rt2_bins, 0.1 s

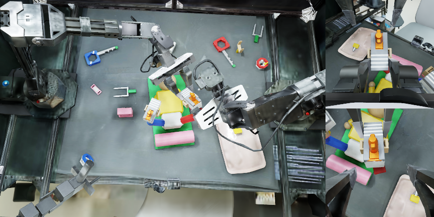R -79 -95 235, 40 30 -87, 60 -80 0, 70. L -33 -45 185, -63 -50 -59, -62 79 -1, 31. Camera -292 25 909, 28 0 -96, 5 -100 1

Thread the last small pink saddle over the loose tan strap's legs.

0 128 128 128 128 128 128 0 128 128 128 128 128 128 255
